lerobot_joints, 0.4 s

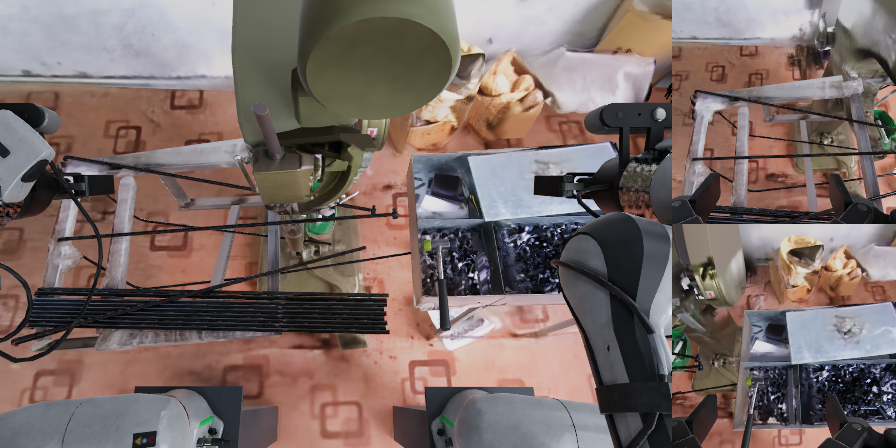R joints -7 -63 -5 -159 0 125 -11, 351 -368 570, 49 -1 -87, 0 -100 1, 90. L joints 4 -65 6 -160 4 124 6, 348 366 570, 49 3 -87, 2 -100 -2, 90. Camera 55 -19 1130, 38 0 -92, 0 -100 0
{"right_j1.pos": -6.5, "right_j2.pos": -63.2, "right_j3.pos": -5.5, "right_j4.pos": -159.4, "right_j5.pos": -0.4, "right_j6.pos": 124.6, "right_j7.pos": -10.6, "right_grip.pos": 100, "left_j1.pos": 4.1, "left_j2.pos": -64.7, "left_j3.pos": 6.1, "left_j4.pos": -159.9, "left_j5.pos": 4.4, "left_j6.pos": 124.4, "left_j7.pos": 5.6, "left_grip.pos": 100}

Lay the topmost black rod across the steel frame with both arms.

{"right_j1.pos": -3.3, "right_j2.pos": -64.8, "right_j3.pos": -2.3, "right_j4.pos": -162.0, "right_j5.pos": -0.3, "right_j6.pos": 122.9, "right_j7.pos": -11.6, "right_grip.pos": 53, "left_j1.pos": 6.9, "left_j2.pos": -62.7, "left_j3.pos": 7.9, "left_j4.pos": -160.4, "left_j5.pos": 4.2, "left_j6.pos": 123.7, "left_j7.pos": 3.1, "left_grip.pos": 53}
